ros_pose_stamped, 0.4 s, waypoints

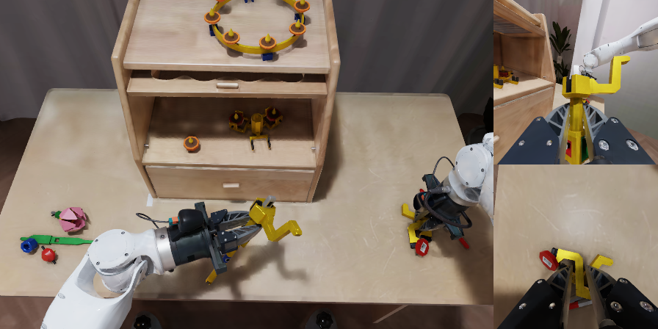R 435 -452 25, -5 14 -99, 98 18 -3, 20. L 371 -63 191, 30 -95 -7, -93 -31 20, 18. Camera 94 -45 861, 52 -1 -85, -1 -100 0
right_pose: {position: {x: 0.4354, y: -0.4518, z: 0.0246}, orientation: {x: -0.641, y: -0.764, z: -0.035, w: 0.064}}
right_gripper: {position: 0.0200}
left_pose: {position: {x: 0.3715, y: -0.0628, z: 0.1913}, orientation: {x: 0.632, y: -0.368, z: 0.507, w: 0.457}}
left_gripper: {position: 0.0179}

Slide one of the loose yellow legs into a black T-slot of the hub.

right_pose: {position: {x: 0.4365, y: -0.4521, z: 0.0235}, orientation: {x: -0.641, y: -0.764, z: -0.038, w: 0.061}}
right_gripper: {position: 0.0000}
left_pose: {position: {x: 0.3717, y: -0.0627, z: 0.1911}, orientation: {x: 0.632, y: -0.368, z: 0.507, w: 0.457}}
left_gripper: {position: 0.0000}
